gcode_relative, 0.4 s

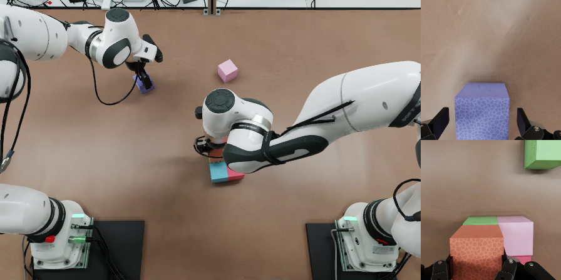R 231 -11 107, 0 0 -100, 15 -99 0, 57. L 563 297 41, -1 0 -100, -84 -55 0, 89. Camera -86 7 1022, 36 1 -93, 1 -100 0

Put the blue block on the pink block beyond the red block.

T1 G91 G1 X0.2 Y0.1 Z0.3 A0.0 B0.0 C0.0 S16.7
T2 G91 G1 X0.0 Y0.0 Z0.0 A0.0 B0.0 C0.0 S89.2
